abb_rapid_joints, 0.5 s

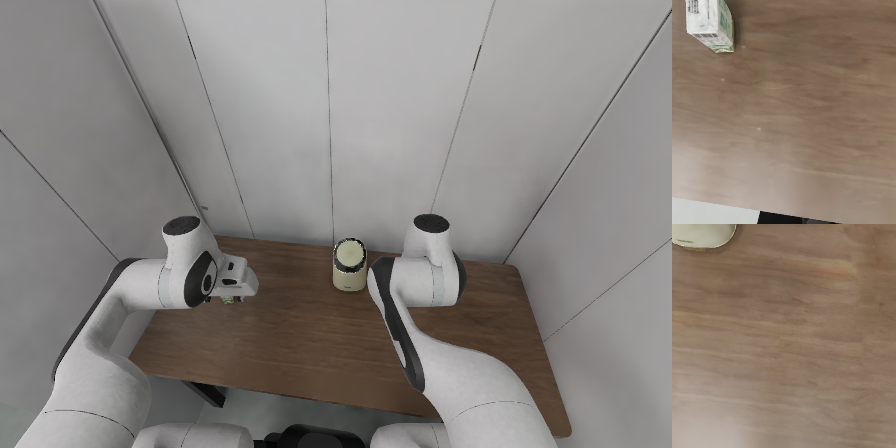R joints 0 -41 1 -147 -1 105 45, 329 -250 306, -2 -2 -100, 1 -100 2, 78. L joints 1 -43 -1 -147 -1 104 45, 326 247 311, -1 -1 -100, 0 -100 1, 78. Camera -74 -61 1019, 69 1 -73, 0 -100 -1
T_ROB_R: MoveAbsJ [-0.2,-41.3,0.9,-146.9,-0.8,104.6,44.9], vmax, fine, tool0;
T_ROB_R: g_MoveTo 78.0;
T_ROB_L: MoveAbsJ [0.7,-42.6,-0.5,-147.1,-1.0,103.9,45.2], vmax, fine, tool0;
T_ROB_L: g_MoveTo 78.0;

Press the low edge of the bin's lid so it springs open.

T_ROB_R: MoveAbsJ [2.0,-38.9,-1.8,-146.9,-0.1,110.6,35.8], vmax, fine, tool0;
T_ROB_R: g_MoveTo 0.0;
T_ROB_L: MoveAbsJ [2.1,-35.4,1.7,-145.9,0.5,111.2,47.1], vmax, fine, tool0;
